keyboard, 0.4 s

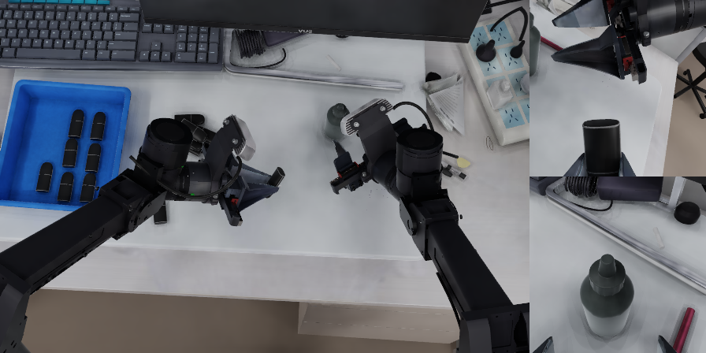R 144 1042 439, -42 54 73, 85 -5 52, 61. L 4 1003 343, 91 41 11, 30 -44 -85, 20. Camera 1110, 0 94 34, 100 0 0

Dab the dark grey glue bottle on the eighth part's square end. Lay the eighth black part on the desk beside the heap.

R> d7 r4 s7 k1 q5 l6 x4 L> x12
